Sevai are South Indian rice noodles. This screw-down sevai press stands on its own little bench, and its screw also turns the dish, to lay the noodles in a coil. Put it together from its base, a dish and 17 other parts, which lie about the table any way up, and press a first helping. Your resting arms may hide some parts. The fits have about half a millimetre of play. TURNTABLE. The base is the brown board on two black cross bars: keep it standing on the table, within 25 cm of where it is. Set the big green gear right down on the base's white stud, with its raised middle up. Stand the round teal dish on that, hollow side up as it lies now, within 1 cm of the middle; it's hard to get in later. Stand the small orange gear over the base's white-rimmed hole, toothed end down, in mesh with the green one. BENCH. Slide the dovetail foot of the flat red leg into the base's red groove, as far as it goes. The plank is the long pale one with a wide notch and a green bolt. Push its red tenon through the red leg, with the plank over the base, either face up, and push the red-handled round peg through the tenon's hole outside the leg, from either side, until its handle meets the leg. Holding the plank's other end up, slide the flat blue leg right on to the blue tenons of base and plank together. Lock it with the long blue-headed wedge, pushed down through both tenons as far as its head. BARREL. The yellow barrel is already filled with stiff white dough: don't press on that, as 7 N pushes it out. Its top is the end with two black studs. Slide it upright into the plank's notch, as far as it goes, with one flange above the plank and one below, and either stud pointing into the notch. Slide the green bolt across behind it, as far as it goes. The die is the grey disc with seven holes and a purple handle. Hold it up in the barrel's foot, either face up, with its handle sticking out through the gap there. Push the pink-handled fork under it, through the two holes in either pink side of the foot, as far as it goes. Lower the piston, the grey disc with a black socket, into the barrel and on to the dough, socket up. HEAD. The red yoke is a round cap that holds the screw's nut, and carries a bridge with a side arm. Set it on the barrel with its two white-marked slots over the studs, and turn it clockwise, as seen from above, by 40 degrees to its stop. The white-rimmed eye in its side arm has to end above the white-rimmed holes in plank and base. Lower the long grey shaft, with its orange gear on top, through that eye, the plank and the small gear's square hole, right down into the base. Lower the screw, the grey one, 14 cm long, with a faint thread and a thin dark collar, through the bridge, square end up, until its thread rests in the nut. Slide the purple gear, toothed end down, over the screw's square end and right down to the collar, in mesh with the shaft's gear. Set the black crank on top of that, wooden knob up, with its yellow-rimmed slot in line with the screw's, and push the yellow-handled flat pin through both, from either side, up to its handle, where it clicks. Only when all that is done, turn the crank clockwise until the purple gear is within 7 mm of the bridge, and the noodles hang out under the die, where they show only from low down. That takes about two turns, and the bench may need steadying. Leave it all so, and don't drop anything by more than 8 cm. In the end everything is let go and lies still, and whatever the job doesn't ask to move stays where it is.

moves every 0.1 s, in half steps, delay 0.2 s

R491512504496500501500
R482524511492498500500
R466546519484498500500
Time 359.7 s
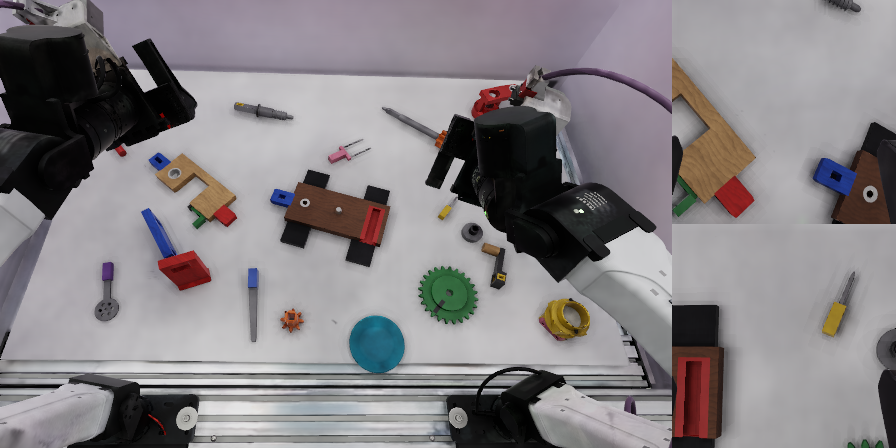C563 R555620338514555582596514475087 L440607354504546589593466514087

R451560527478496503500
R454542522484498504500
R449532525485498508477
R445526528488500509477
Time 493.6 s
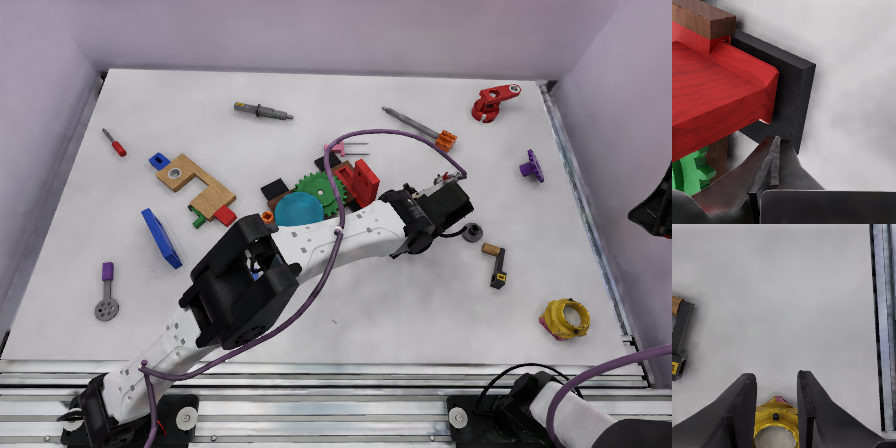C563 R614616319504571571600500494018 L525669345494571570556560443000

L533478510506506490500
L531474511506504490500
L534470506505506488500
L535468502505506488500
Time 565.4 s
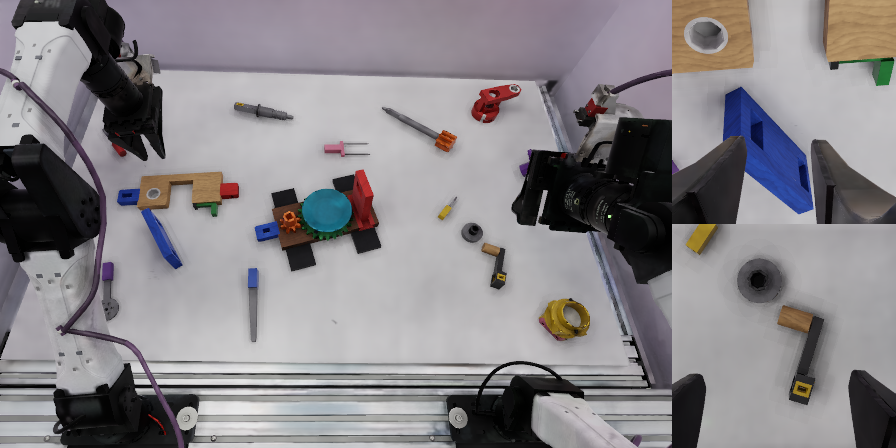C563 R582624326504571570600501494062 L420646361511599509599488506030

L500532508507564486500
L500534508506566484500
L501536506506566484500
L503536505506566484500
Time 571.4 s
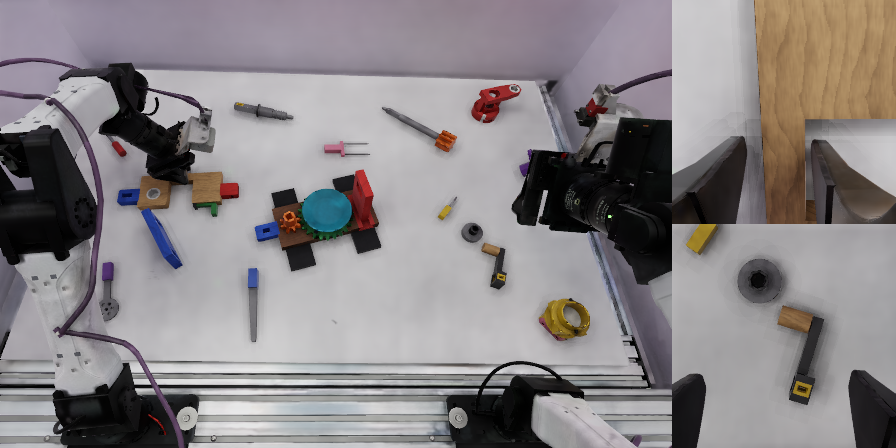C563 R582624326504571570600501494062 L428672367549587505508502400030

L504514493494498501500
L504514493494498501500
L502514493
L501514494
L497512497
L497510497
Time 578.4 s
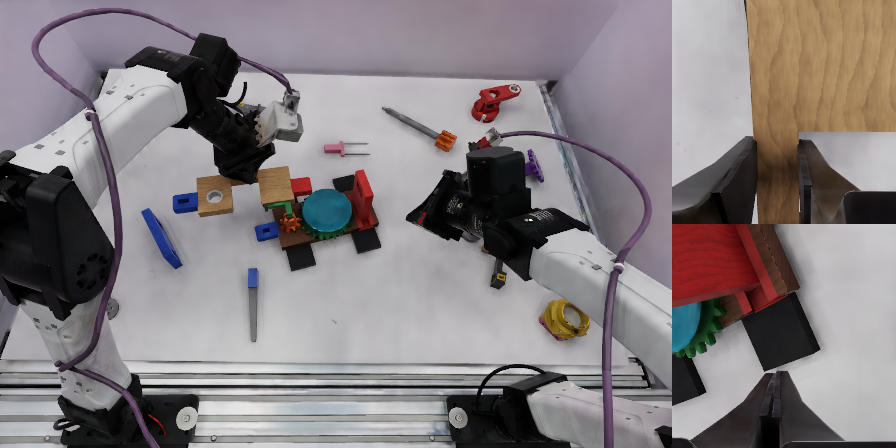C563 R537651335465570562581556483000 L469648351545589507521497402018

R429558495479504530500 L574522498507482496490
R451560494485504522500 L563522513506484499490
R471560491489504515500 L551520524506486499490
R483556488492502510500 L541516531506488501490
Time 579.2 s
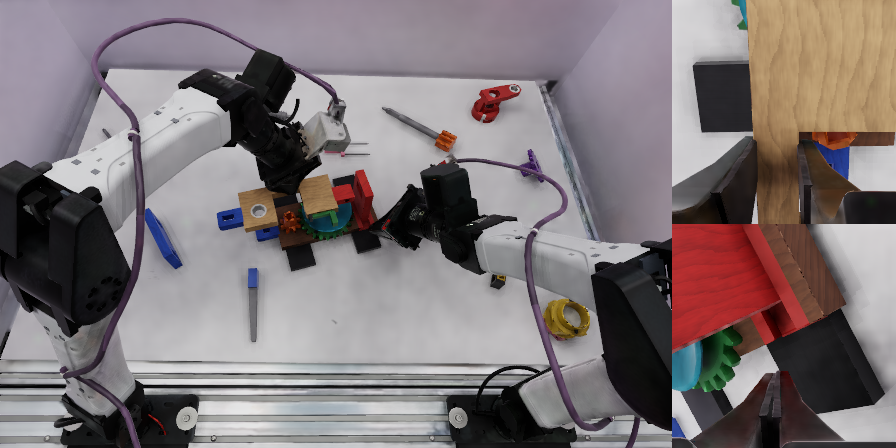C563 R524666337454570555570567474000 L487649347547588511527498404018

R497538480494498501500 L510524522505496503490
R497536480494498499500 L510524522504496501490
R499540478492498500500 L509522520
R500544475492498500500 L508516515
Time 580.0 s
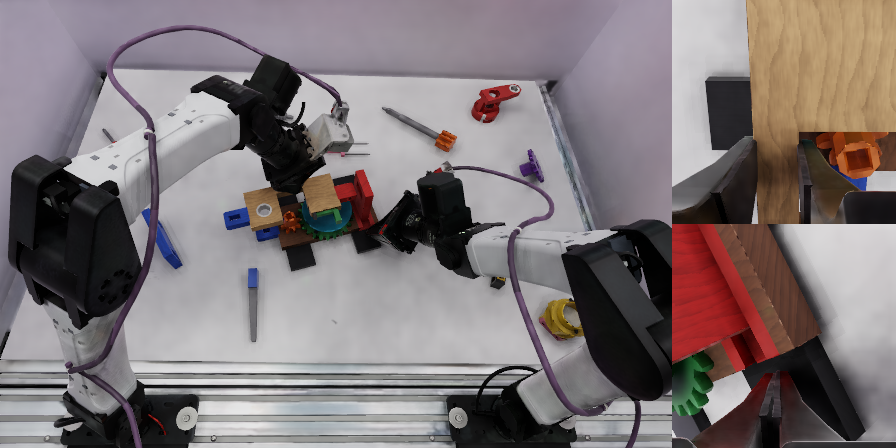C563 R523672338453568556569568475000 L488653350546588514529500404018

R502528473489498499500 L499498496
R502528473489498499500 L499498496
R502528473489498499500 L499498496
R502528473489498497500 L499498496
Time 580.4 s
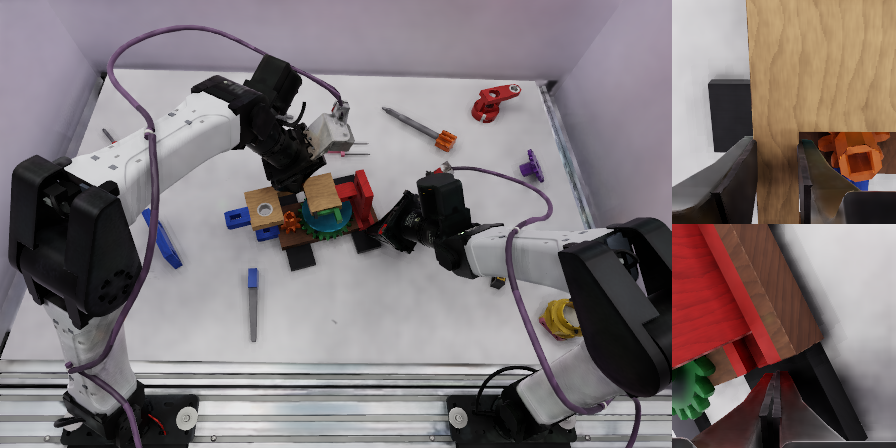C563 R523672338453567557568569475000 L488653350546588514529500404018

R504528474489498497500 L499498496
R504528474488498495500 L499498496
R506526476488498495500 L499498496
R506526476488498495500 L499498496
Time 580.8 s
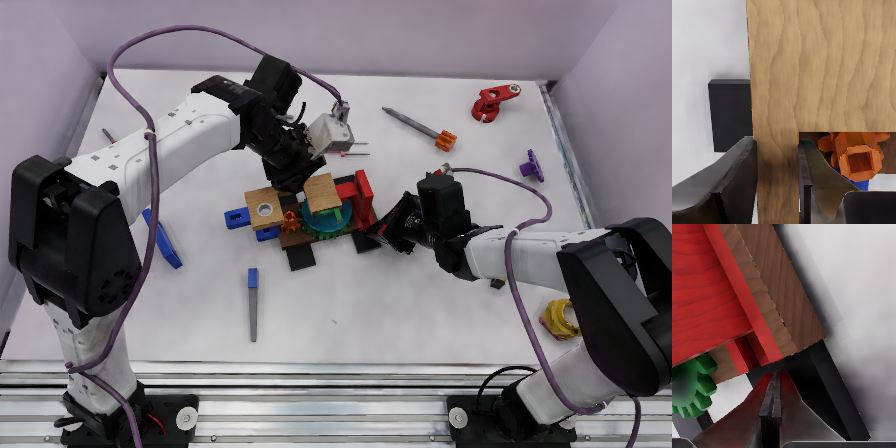C563 R522672338452566557567570475000 L488653350546588514529500404018

R507526478488498495500 L499498496
R507526478488498495500
R507526478488498495500
R507526478488498493500
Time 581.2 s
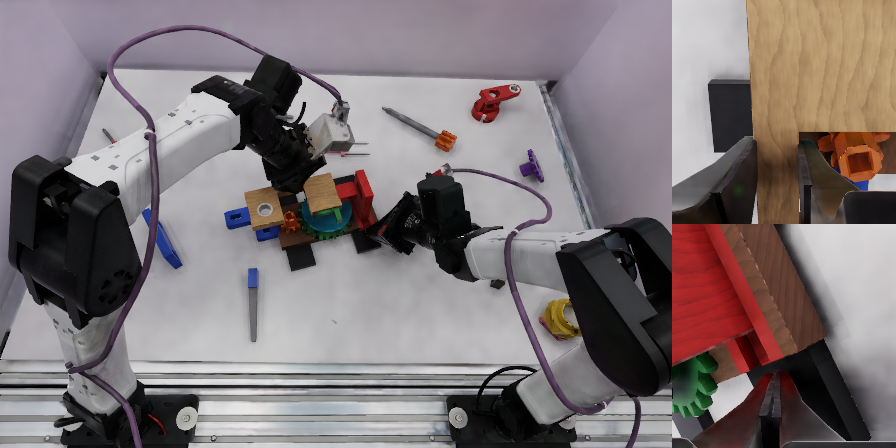C563 R522672338451566557567570476000 L488653350546588514529500404018

R507524478488498493500
R507524480488498493500
R507524480490498494500
R507524480490498494500
R507524480490498494500
R507524480490498494500
R507524480488498493500
R507524480488498493500 L504498499
R507524480488498493500 L508498498498502499490
R507524480490498494500 L508498498
R507524480490498494500 L506496501
R507524480490498494500 L505496503
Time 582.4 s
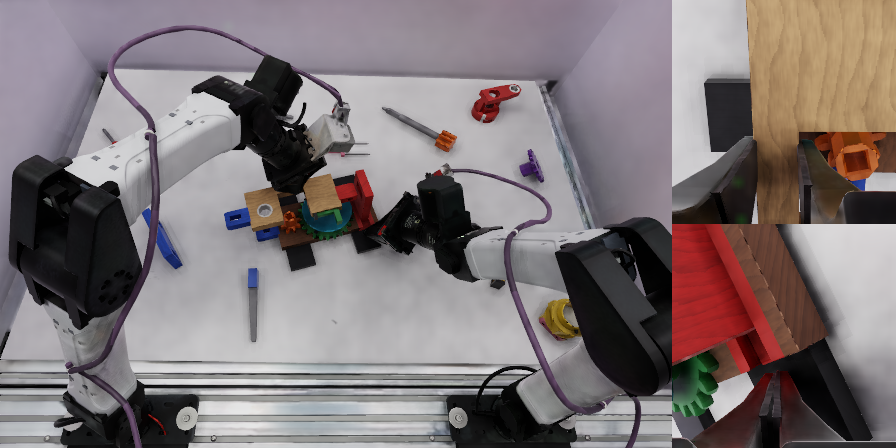C563 R522672337451566557567571476000 L488653349546588513529499404018

R507524480490498492500 L508496506
R507524480488498493500 L508496506
R507524480488498493500 L508494506
R507524480490498494500 L508494506
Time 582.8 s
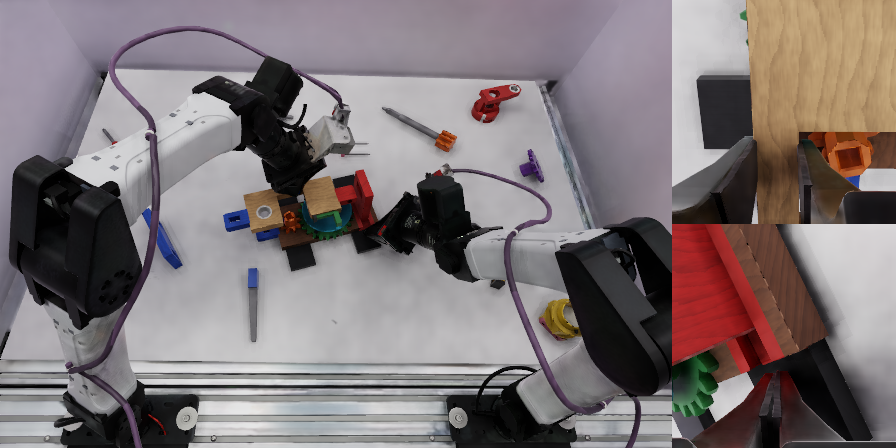C563 R522672337451566557567571476000 L488653349545588512529499404018

R507524480490498494500 L508496506
R507524480490498492500 L505500505
R507524480488498493500 L502506501
R507524480488498493500 L500508500
R507524480490498492500 L500510500
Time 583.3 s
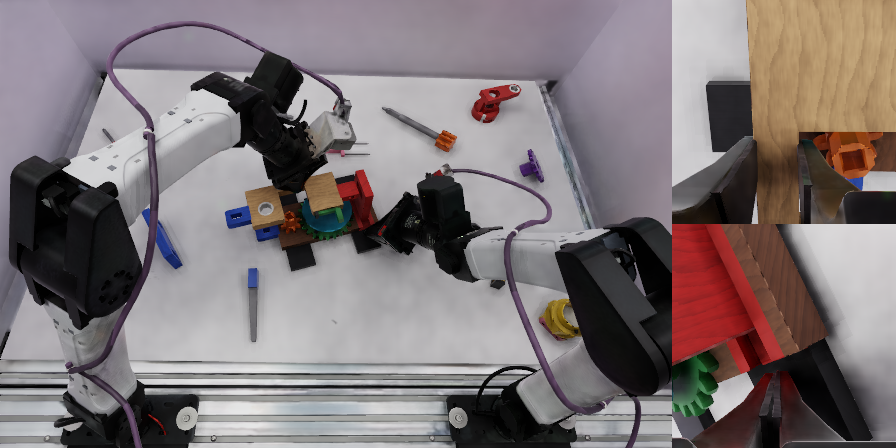C563 R522672337451566557567571476000 L489651350547587513528500404018

R507524480490498492500 L500510500
R507524480490498492500 L498510500
R507524480490498494500 L500508500
R507524480490498492500 L500508500
R507524480490498492500 L500504500
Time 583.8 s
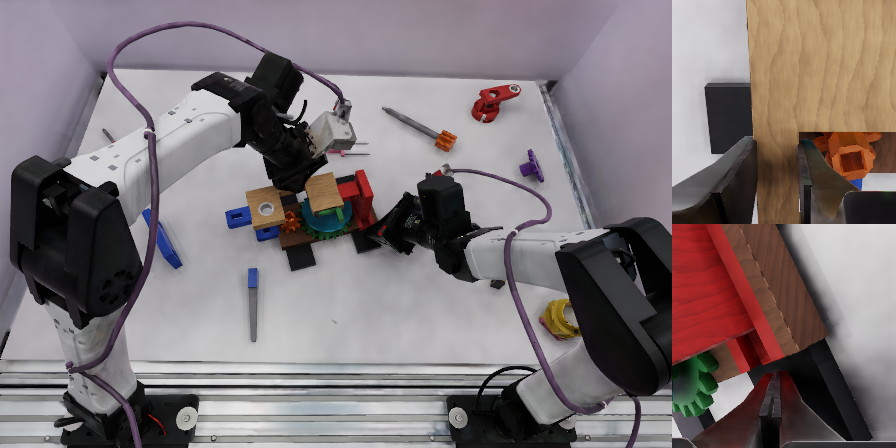C563 R522672337451566557567571476000 L489652349547587513528499404018

R507524480488498493500
R507524480490498492500
R507524480490498492500
R507524480490498492500 L502500501
R507524480490498492500 L507500502
R507524480490498494500 L511500503
R507524480490498492500 L514500505
R507524480490498492500 L516500504
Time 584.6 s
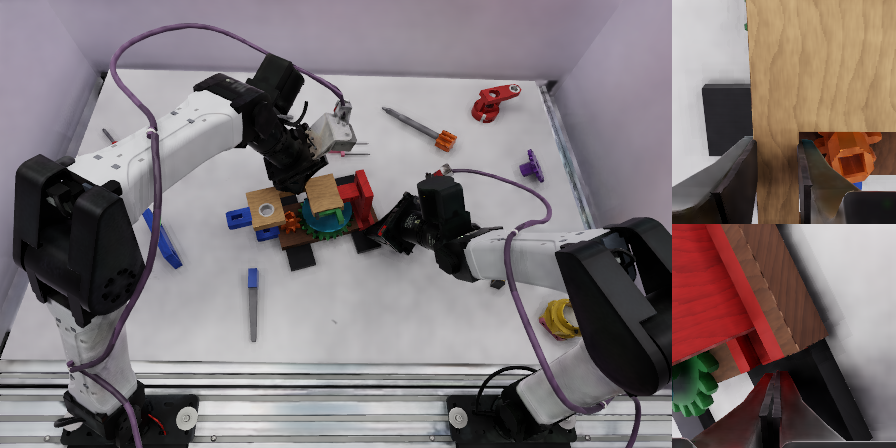C563 R522672337451566557567571476000 L490653350547588512528499404018

R507524480488498493500 L516498504
R507524480490498492500 L509498504
R507524480490498492500 L504498501
R507524480490498492500
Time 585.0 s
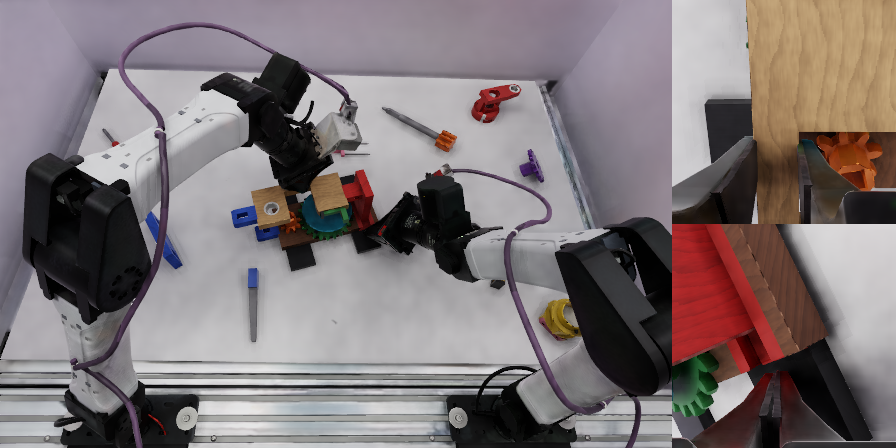C563 R522672337451566557567571476000 L492653350547587512527499404018

R507524480490498492500
R507524480490498492500
R507524480490498494500
R507524480490498492500
R507524480490498492500
R507524480488498493500
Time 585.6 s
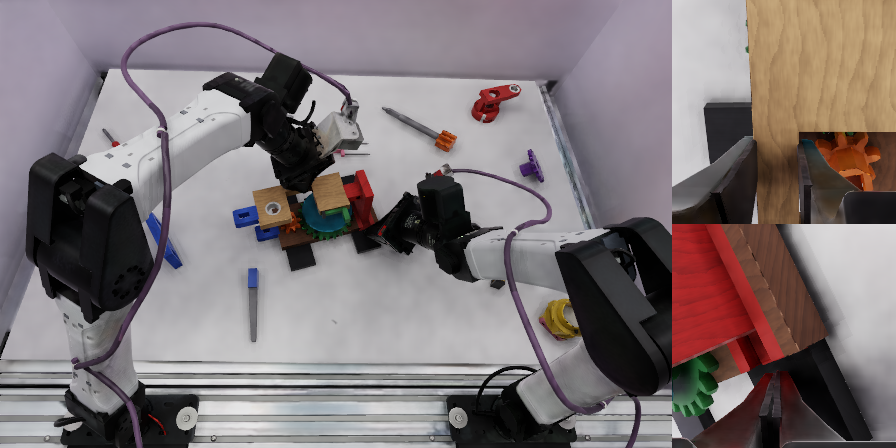C563 R522672337451566557567571476000 L492653350547587512528498404018

R507522480490498492500 L499498504
R507524480490498492500 L497498505
R507524480490498492500 L499500504
R507524480490498492500 L499500504
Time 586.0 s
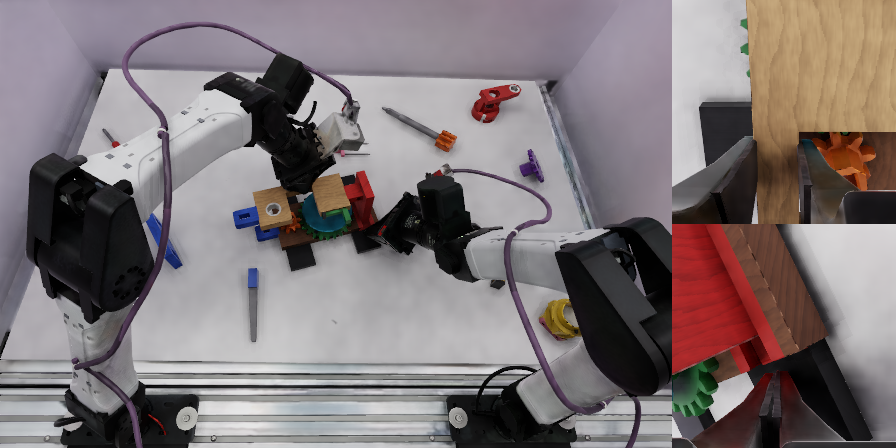C563 R522672337451566557567571476000 L492653350547588512528498404018

R507524480490498492500 L507500504
R507524480490498492500 L515500502500498502490
R507524480490498492500 L524500506
R507524480490498492500 L527500508
R507524480490498492500 L522500507
R507524480490498492500 L517500504
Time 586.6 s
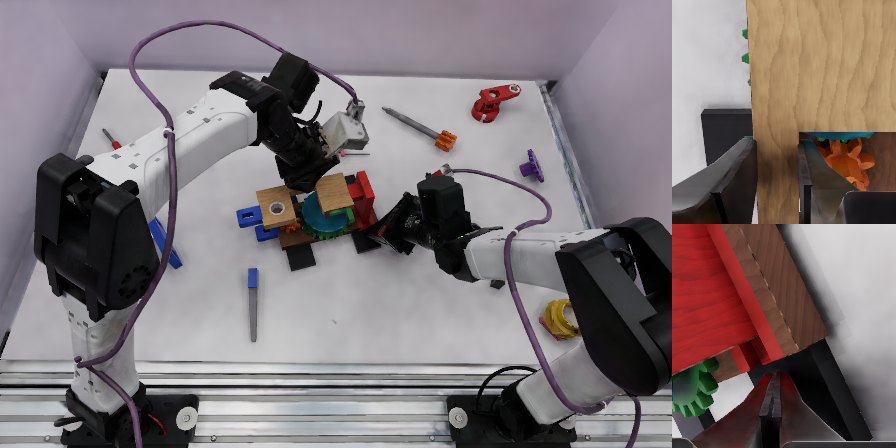C563 R522672337451566557567571476000 L495652350546588512528499404018

R507524480490498492500 L516500504
R507522480490498494500 L517500504
R507524480490498492500 L518500506502500500490
R507524480490498492500 L514500505
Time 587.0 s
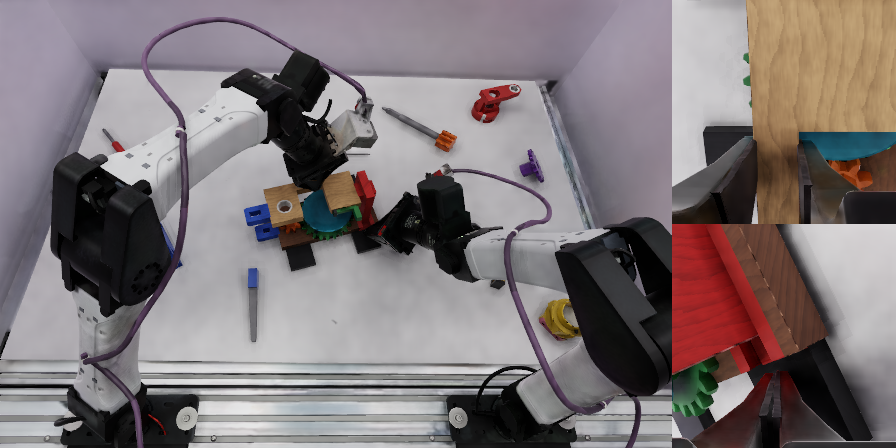C563 R522672337451566557567571476000 L498652351546588512528498404018

R507524480490498492500 L507500502
R507524480490498492500 L505500503
R507524480490498492500 L505500503
R507524480490498492500 L505500503
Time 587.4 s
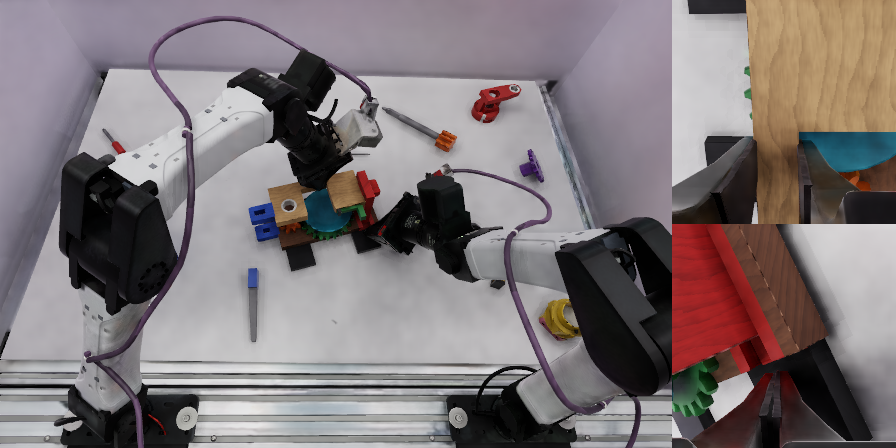C563 R522672337451566557567571476000 L499652352545588512528499404018

R507524480490498492500 L504500501
R507524480490498492500 L502500501
R507524480490498492500
R507524480490498492500
R507524480490498492500
R507524480490498492500
R507524480490498492500
R507524480490498492500
R507524480490498492500
R507524480490498492500 L501502504
R507524480490498492500 L499502504
R507524480490498492500 L499502506
R507524480490498492500 L498504509
R507524480490498492500 L498502509
R507524480490498492500 L498502507
R507524480490498492500 L499502506
R507524480490498492500 L499502506
R507524480490498492500 L499502506
R507524480490498492500 L499502506
R507524480490498492500 L499502506
R507524480490498492500 L499502506
R507524480490498492500 L499502506
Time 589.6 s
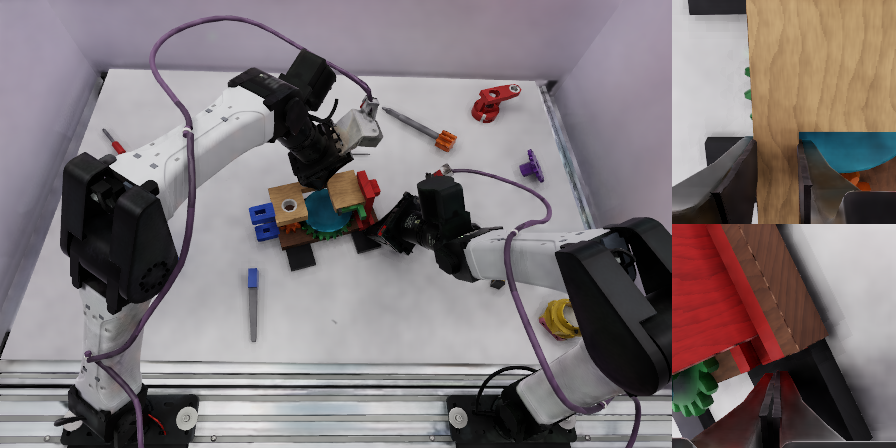C563 R522672337451566557567571476000 L499652352545588512528499404018

R507524480490498492500 L499502506
R507524480490498492500 L499502506
R507524480490498492500 L501502504
R507524480490498492500 L503502503
R507524480490498492500 L503502503
R507524480490498492500 L503502503
R507524480490498492500 L503502503
R507524480490498492500 L502502501
R507524480490498492500
R507524480490498492500
R507524480490498492500
R507524480490498492500
R506506484490498494500 L502500501500500500514
R505490486493498496500 L502500500500500500513
R504470491495498497500 L500500500500500500512
R503452495500498498500 L496498491
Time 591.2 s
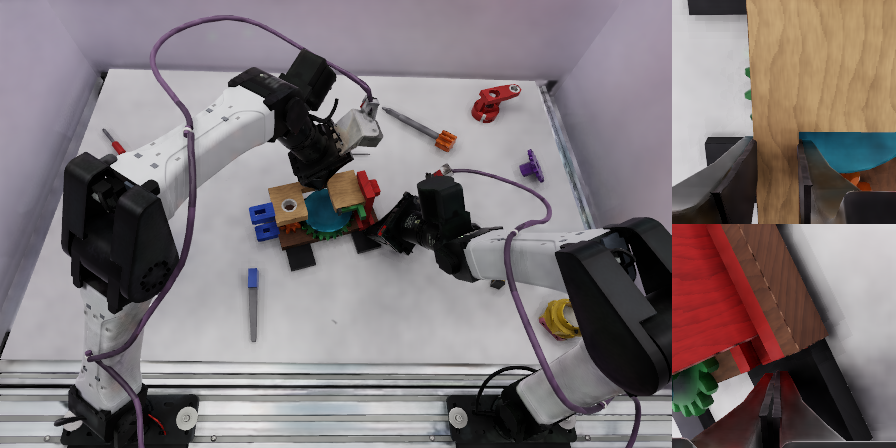C563 R522672337451566557567571476000 L500653353546588513529499404024

R504438493 L488482484
R505424495510496498500 L479468482
R503416495518496498531 L466448480
R501408498526494498531 L453430475497498503500
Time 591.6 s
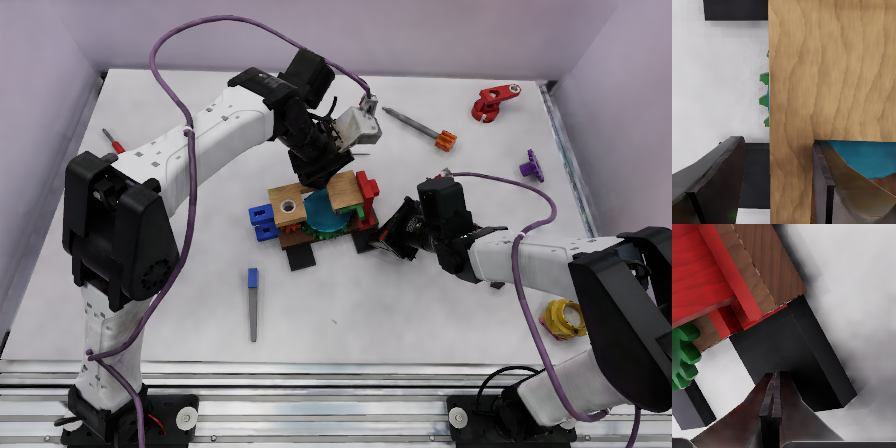C563 R523672332452572551569567471000 L499653354546588514529500404030

R500410500531494499526 L429424464498490500500
R504420499530494497500 L402424454498480500500
R505430505530496495500 L389426449498472500500
R503430503531494492500 L386432448500468498500
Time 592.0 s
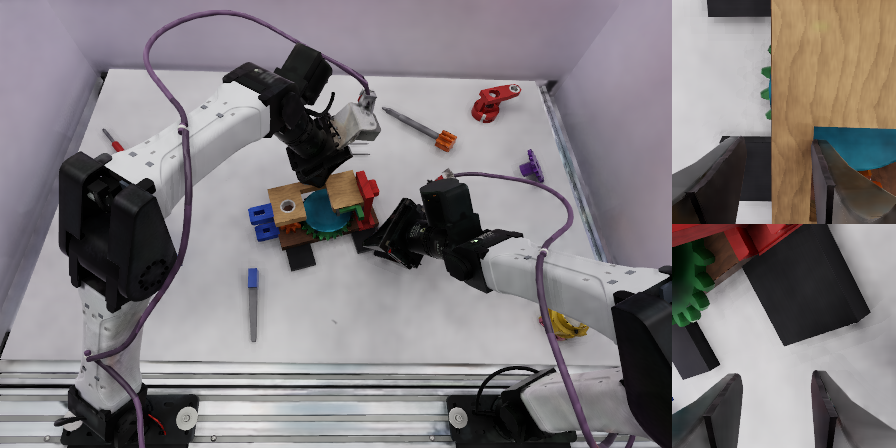C563 R523666326451572549572565475030 L497650353547587514530500404030

R502428501533494490500 L392448448500464498500
R500424498534492489500 L392466444496462499500
R495422497538490488500 L390470445496460499500
R491424496540490486500 L389468449496458499500
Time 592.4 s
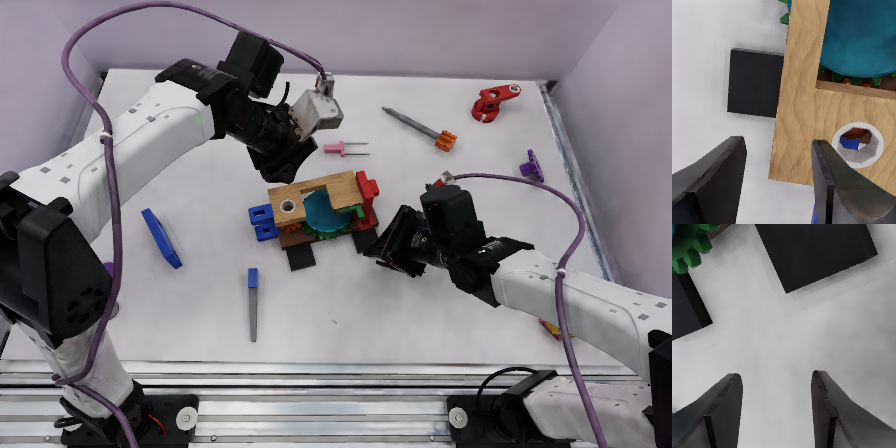C563 R523663320452573548576562482030 L483641349548585523541502409030

R488426495541488484500 L388468447498458500500
R482430502541488484500 L390470447498458500500
R478430510541490484500 L389474443496458501500
R469428518544490485500 L389476443496456501500
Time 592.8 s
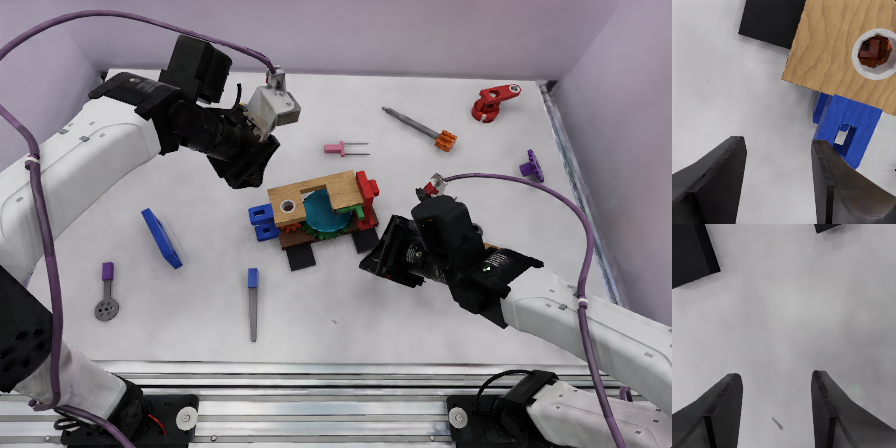C563 R520658313452573549582557496030 L470637345546582533556501417030

R455424528547490488500 L389480441496456501500
R440414540550490492500 L390482439494456501500
R431412546550490496500 L392484438494458499500
R420422551548492494500 L394486438494458499500
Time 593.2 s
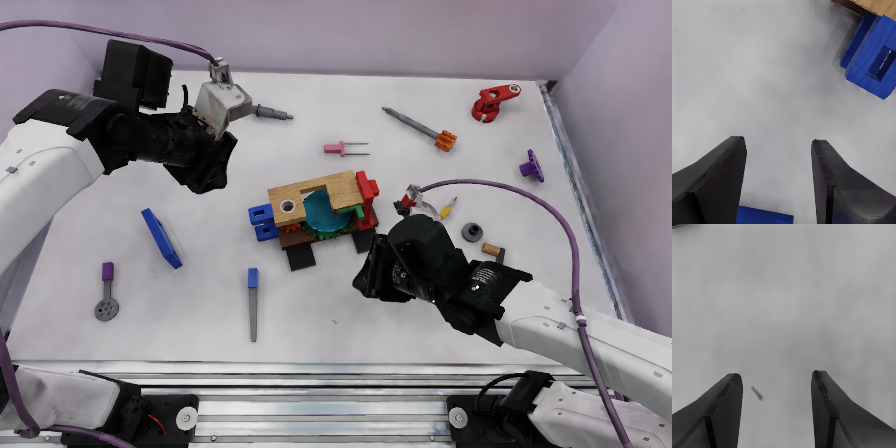C563 R516659306456575549588545511030 L455632341541580544571502429030

R410428551549492496500 L395492433492460500500
R400428555549492500500 L400494430492460500500
R391426558550494504500 L402496427489462499500
R383422562549496508500 L403498425489462497500
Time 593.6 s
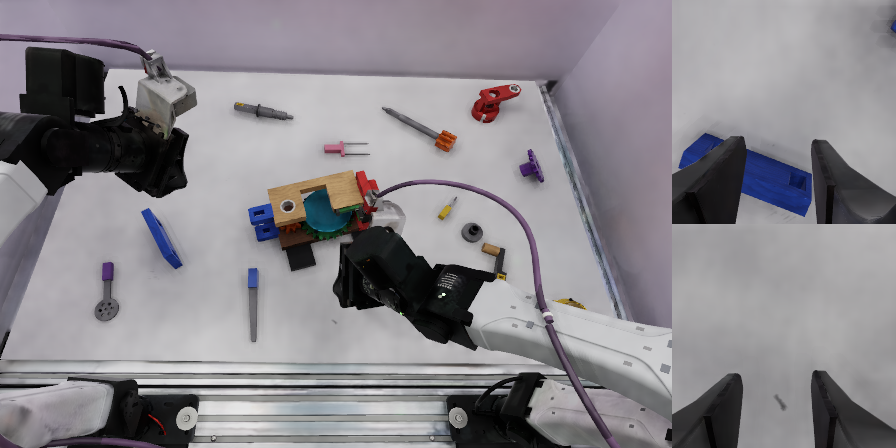C563 R507659304458575551591533526030 L440628338534576555583503444030

R377420561548496513500 L407500422487462497500
R375420560547496515500 L412502421486464495500
R376422557545498516500 L420504419486466493500
R373424554544498518500 L423504420488466493500
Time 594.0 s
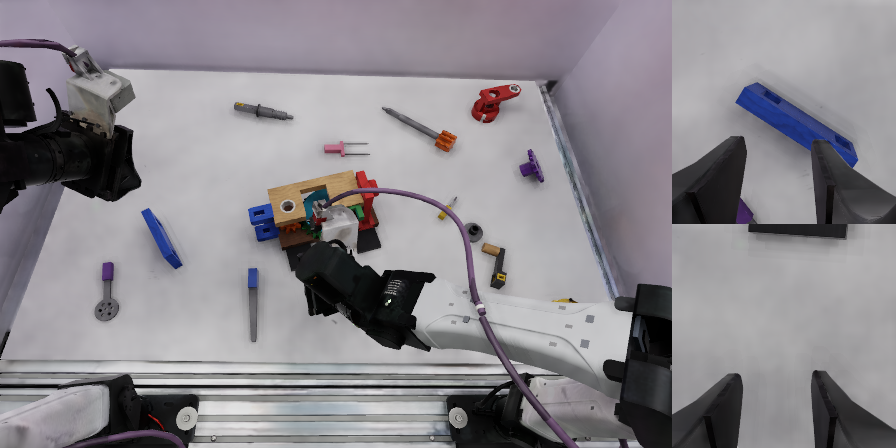C563 R494662304459573555590521539030 L424623334522574564592505461030

R371424552542498519500 L425506422487466491500
R372426548540500519500 L429506423487468491500
R374426548538500520500 L432504424489470490500
R371426544536500522500 L436502425490472492500
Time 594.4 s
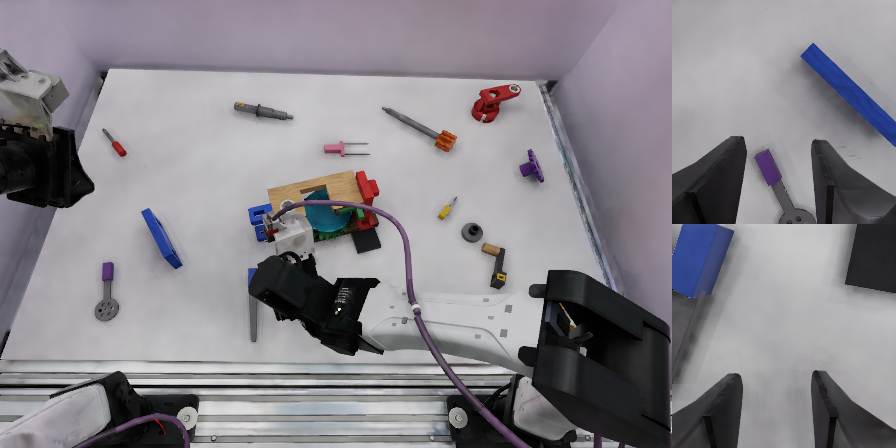C563 R481665304458570558587512548030 L409620329511571569598505480030

R372428542534500522500 L439496429492472494500
R374428541534502522500 L444490433494474493500
R374430539532502523500 L457486441497478495500
R373430537532502523500 L467484448497484495500
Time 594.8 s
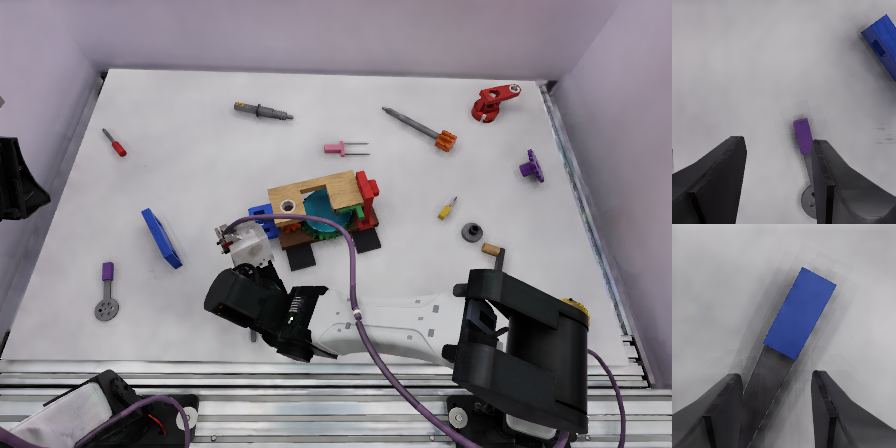C563 R466668304457567561584505554030 L395620323500571570600502498030

R375434535530502521500 L478490454497486495500
R383442535526504520500 L494494460494492493500
R396442536523504519500 L508502465492496494500
R411438539521506519500 L518504471492500494500
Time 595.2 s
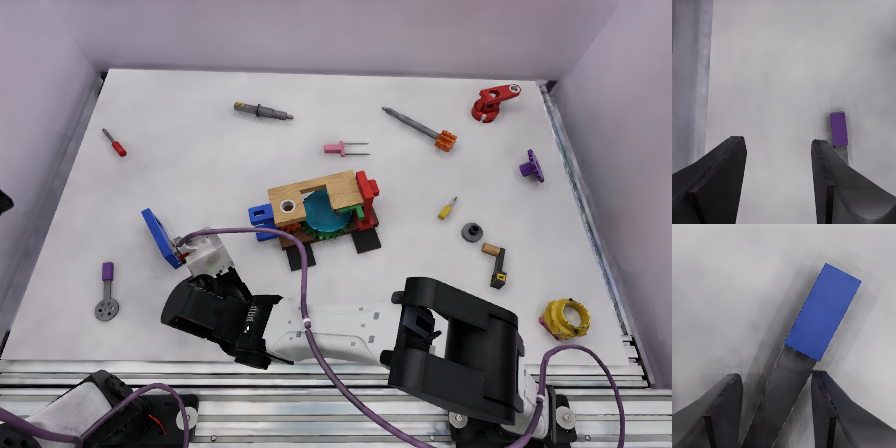C563 R451670304454562563581500558030 L386617319492569572600502509030

R425432539519508520500 L520506472490502494500
R441436537519508518500 L520506472490500494500
R455438542516510517500 L519506470490500494500
R463442544514510515500 L518506473492500494500
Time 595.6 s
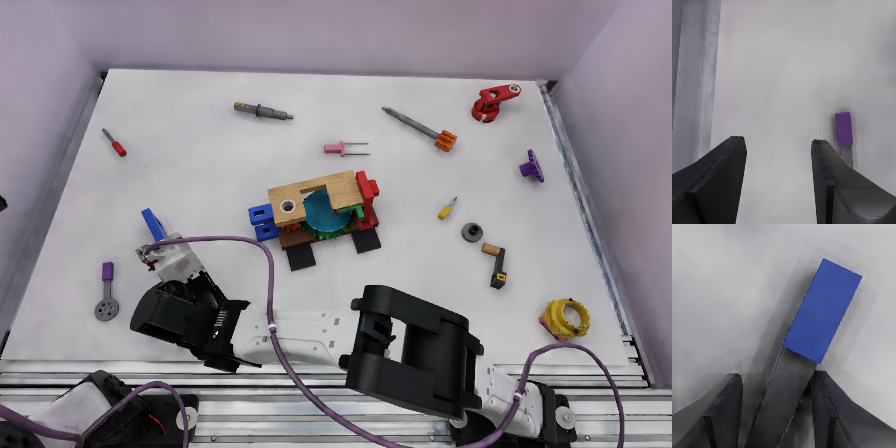C563 R440672304452559565580499560030 L385616318491569572599502510030

R466446547512510516500 L515506476492500494500
R471450548512510516500 L512502483495500495500
R474452552512510516500 L508502490
R474454552510508516500 L505502497
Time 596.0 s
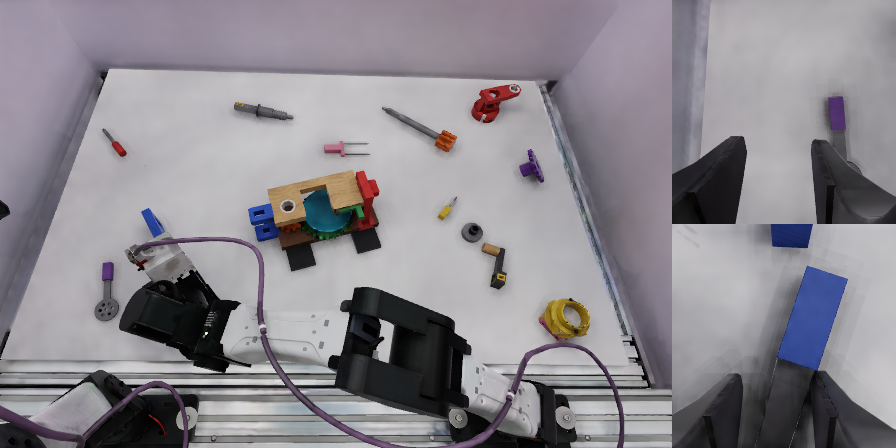C563 R437672305452558566580498560030 L386617316493571570600501510030

R474458552510508514500
R477458549510508514500
R480458546510508514500
R486458543508508515500
